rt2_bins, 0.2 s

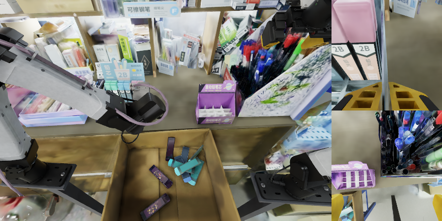R 277 -349 328, 51 0 -86, -1 -100 0, 94. L 267 77 101, 93 3 -37, 2 -100 -2, 3. Camera -157 -43 499, 69 6 -72, 6 -100 -2

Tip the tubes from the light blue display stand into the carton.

0 128 128 128 128 128 128 0 107 125 128 154 122 97 252
